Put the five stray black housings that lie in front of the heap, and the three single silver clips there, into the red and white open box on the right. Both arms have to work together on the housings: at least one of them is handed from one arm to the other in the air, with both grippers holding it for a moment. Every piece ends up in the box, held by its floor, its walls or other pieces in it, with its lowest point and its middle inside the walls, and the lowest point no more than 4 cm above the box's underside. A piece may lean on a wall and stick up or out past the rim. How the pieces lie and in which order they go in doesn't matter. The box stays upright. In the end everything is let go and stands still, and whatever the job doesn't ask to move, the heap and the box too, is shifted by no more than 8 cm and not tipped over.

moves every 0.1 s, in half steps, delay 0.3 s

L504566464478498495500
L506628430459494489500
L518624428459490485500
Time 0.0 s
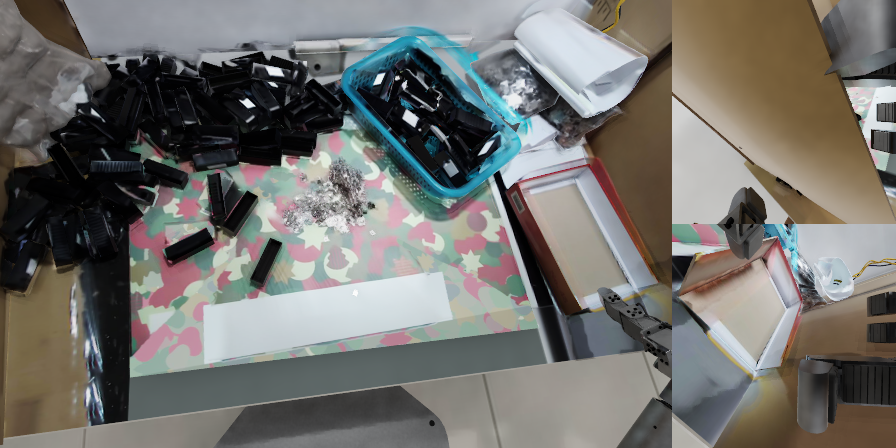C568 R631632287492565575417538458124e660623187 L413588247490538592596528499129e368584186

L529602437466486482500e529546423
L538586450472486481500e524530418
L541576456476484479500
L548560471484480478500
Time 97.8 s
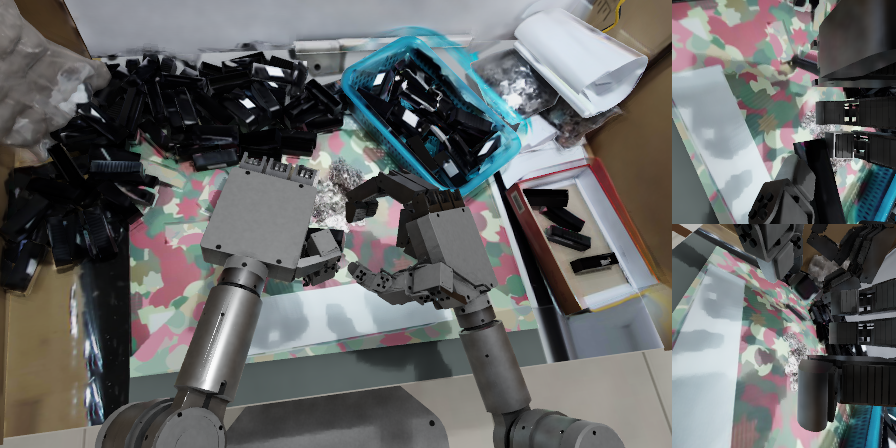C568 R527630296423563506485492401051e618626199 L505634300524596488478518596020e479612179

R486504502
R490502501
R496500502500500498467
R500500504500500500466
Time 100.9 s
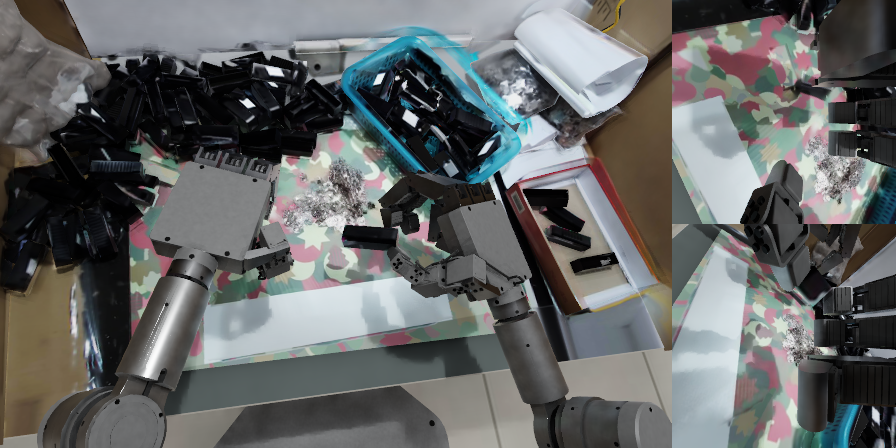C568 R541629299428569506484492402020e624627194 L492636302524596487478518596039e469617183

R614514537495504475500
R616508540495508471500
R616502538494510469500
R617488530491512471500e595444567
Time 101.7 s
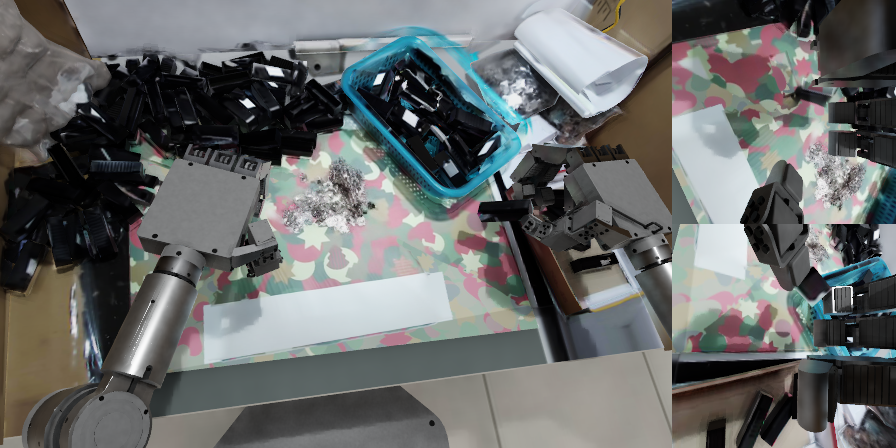C568 R591631313461592503470490405020e668616218 L490636303524596487478518596039e468618184

R592482505491514477500
R566504502492510483500e536454518
R546524499495506489500e526470503
R524540499497502494500
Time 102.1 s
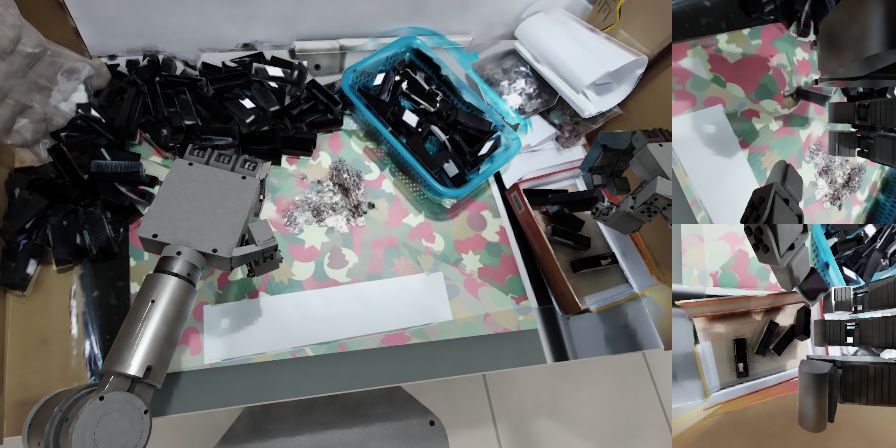C568 R615625315482598499458491410020e681604227 L490636303524596487478518596039e468618184

R506552499
R500550500
R500546500
R500536500
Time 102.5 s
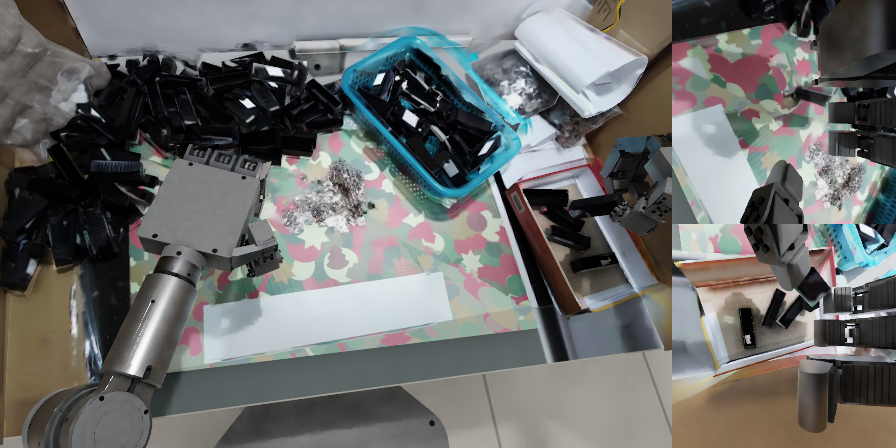C568 R623631315489599497454492412020e686599227 L490636303524596487478518596040e468618184

R500530498
R500522498
R500514500
R500506500500500500520
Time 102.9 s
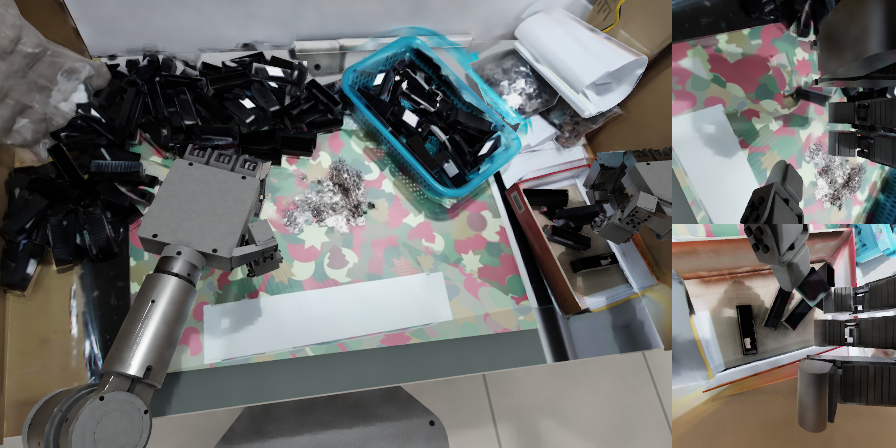C568 R623640315489599496454492412020e684602224 L490636303524596487478518596040e468618184

R500502500500500500520
R500500500500500500507
hold
hold
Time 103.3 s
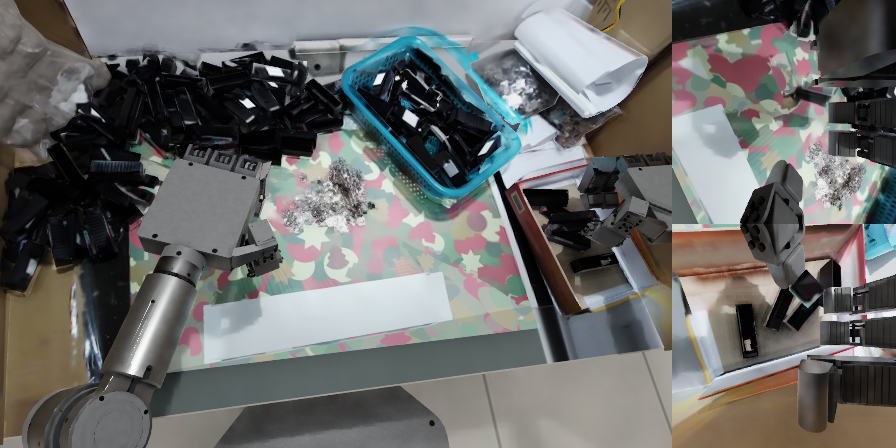C568 R623642315489599496454492412030e684604223 L490636303524596487478518596040e468618184

hold
hold
hold
R500492500
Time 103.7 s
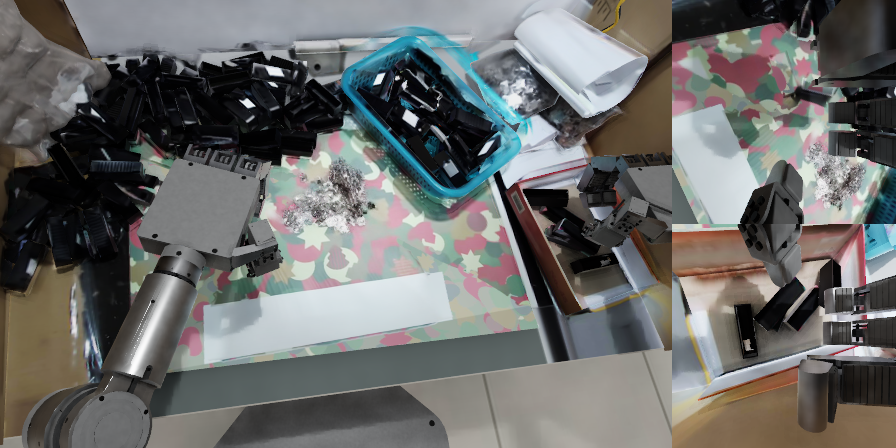C568 R623642315489599496454492412033e684603223 L490636303524596487478518596040e468618184

R500484500
R500466500
R500450500
R500436502
R500428500
R498432500e516456540
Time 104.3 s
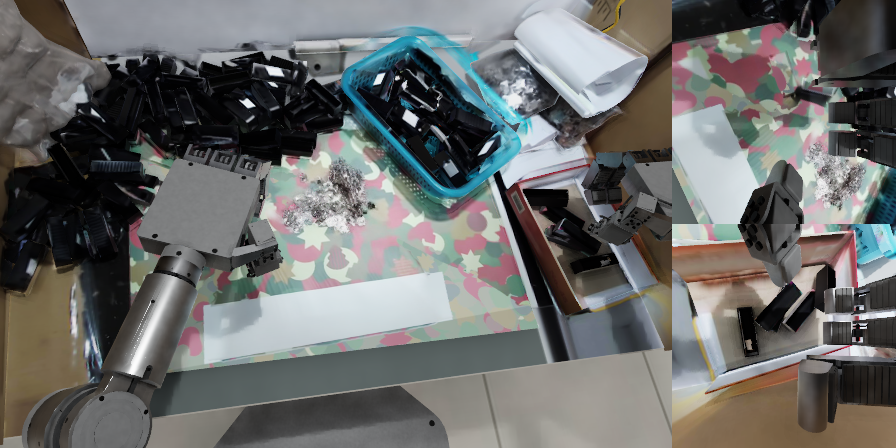C568 R623637315489599496454491412034e685602225 L490636303524596487478518596040e468618184

R498440502e514454538
R502468502
R502492500
hold
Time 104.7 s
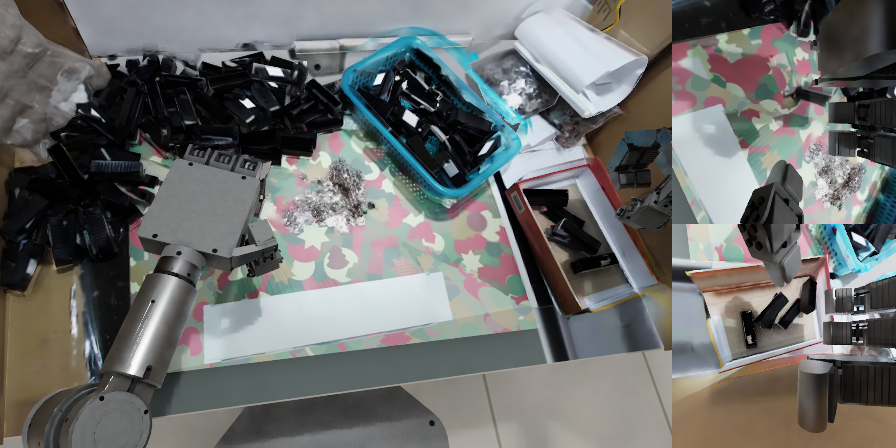C568 R622623315488599496454491412034e687595231 L490636303524596487478518596040e468618184

hold
hold
hold
hold
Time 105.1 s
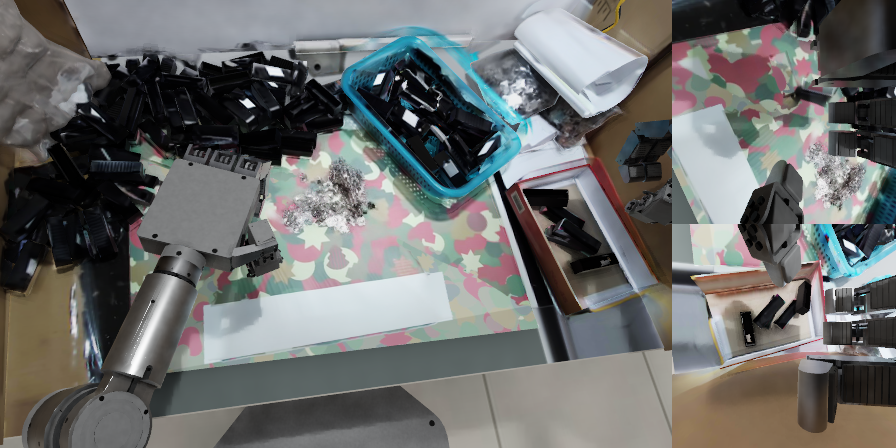C568 R622620315488599496454491412034e688592234 L490636303524596487478518596040e468618184

hold
hold
hold
hold
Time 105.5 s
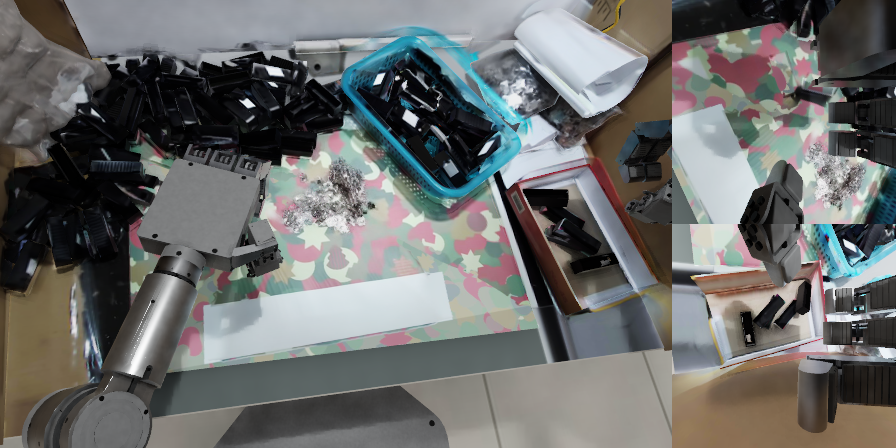C568 R622620315488599496454491412034e688592234 L490636303524596487478518596040e468618184

hold
hold
hold
hold
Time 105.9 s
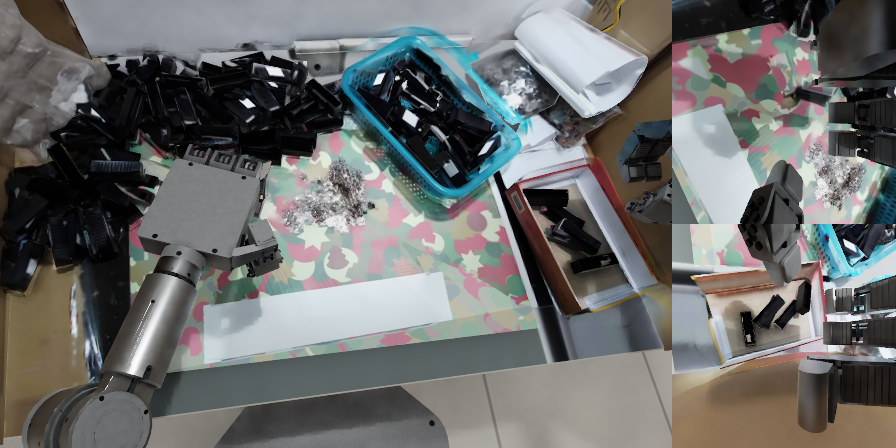C568 R622620315488599496454491412034e688592234 L490636303524596487478518596040e468618184

done
